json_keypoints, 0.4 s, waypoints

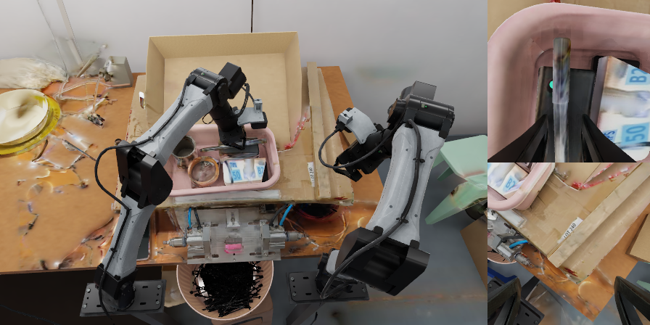R 226 -309 333, 39 26 -88, 64 -77 5, 89. L 370 -57 231, 3 -36 -93, -99 -12 2, 32. Camera -178 -35 910, 57 -3 -82, -5 -100 0
{"right": {"points": [179.9, -339.9, 439.5, 191.7, -267.0, 330.4, 261.1, -350.4, 336.4]}, "left": {"points": [366.4, -13.6, 343.3, 343.8, -59.6, 231.7, 395.5, -53.5, 230.9]}}

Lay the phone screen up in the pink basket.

{"right": {"points": [179.8, -339.9, 439.3, 191.7, -267.0, 330.2, 261.3, -350.4, 336.3]}, "left": {"points": [314.7, 36.9, 386.1, 290.4, -10.8, 273.9, 352.5, 7.5, 271.3]}}
